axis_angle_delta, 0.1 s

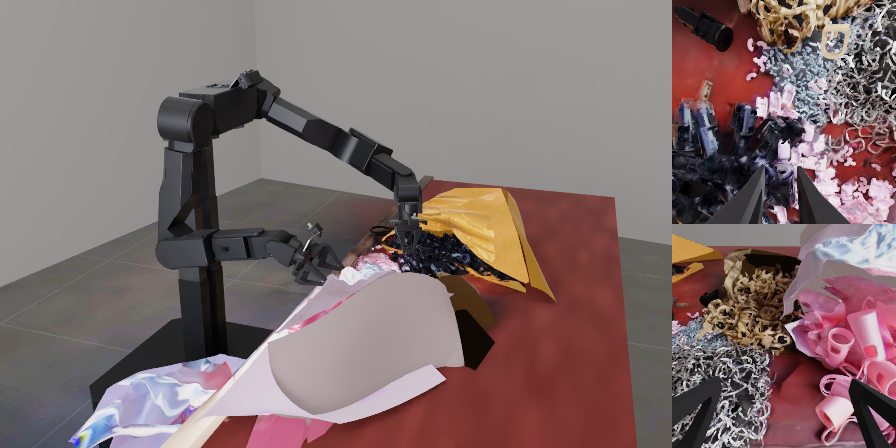R 437 -238 98, 92 -3 -38, -3 -100 0, 100. L 574 21 83, 11 -24 -97, -91 -41 -1, 24. Camera 990 -1728 819, -32 88 -34, 94 34 0

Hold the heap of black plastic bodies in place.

right gripper: 9.9
left position: -0.1 0.0 -1.1; rotation: -0.17 0.98 0.08 0.8; gripper: 2.5
